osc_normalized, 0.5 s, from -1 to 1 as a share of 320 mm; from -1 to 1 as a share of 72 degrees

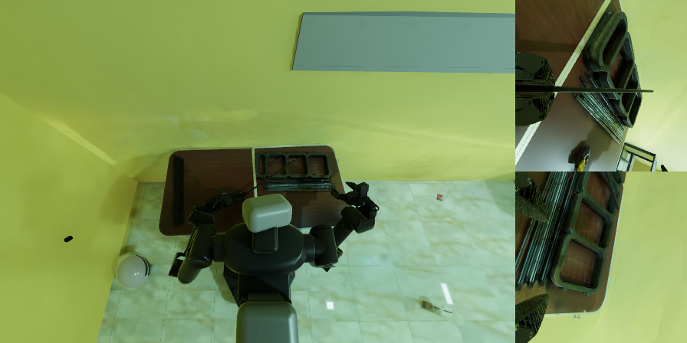R 373 -457 198, 77 28 -58, 34 -94 0, 92. L 349 102 65, 43 -80 -40, -83 -53 16, 7. Camera -41 32 1325, 40 -1 -92, 0 -100 1

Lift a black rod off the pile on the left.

[0.000, 0.000, 0.000, 0.000, 0.000, 0.000, -1.00, -0.009, -0.247, 0.057, 0.135, -0.059, -0.340, 1.00]
